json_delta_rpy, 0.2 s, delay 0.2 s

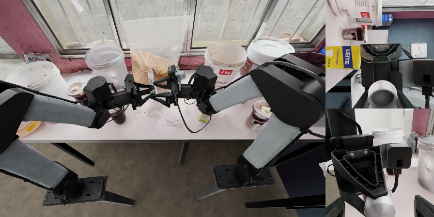R 294 -9 205, 16 99 0, 99 -16 -1, 71. L 293 8 204, 27 -96 -1, 1 -1 100, 27. Camera -87 -20 584, 60 -2 -80, -8 -100 -3

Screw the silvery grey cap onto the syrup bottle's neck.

{"right": {"grip": 0.30}, "left": {"position": {"x": 0.0, "y": 0.0, "z": -0.5}, "grip": 0.00}}
